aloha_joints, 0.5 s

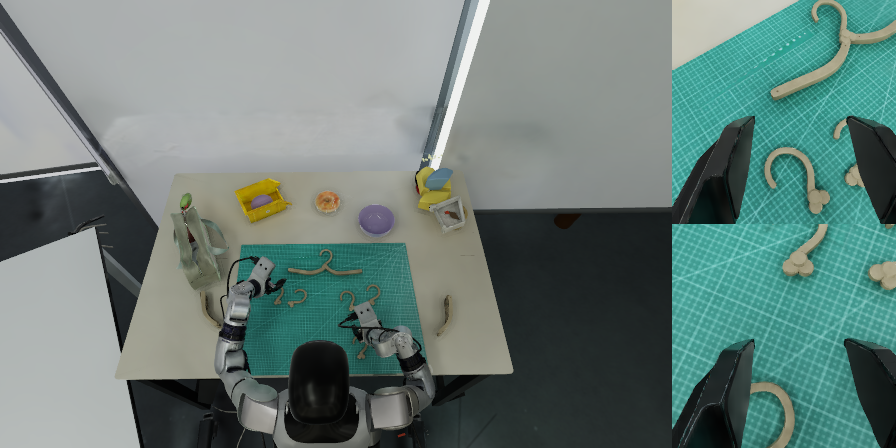R joints -27 -33 4 -30 107 84 -67, 267 -106 47, 58 26 -78, 41 -91 0, 51. L joints -49 41 -4 2 -14 66 -46, 402 158 106, 63 -49 -61, -62 -79 0, 53. Camera -107 -23 1179, 55 -1 -84, -1 -100 0
[-0.847, 0.724, -0.076, 0.030, -0.246, 1.154, -0.796, 0.65, -0.477, -0.579, 0.067, -0.528, 1.861, 1.467, -1.164, 0.61]

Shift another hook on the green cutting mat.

[-0.847, 0.662, -0.190, -0.072, -0.198, 1.540, -0.659, 0.64, -1.060, -0.662, 0.519, 0.095, 1.109, 1.328, -0.132, 0.63]
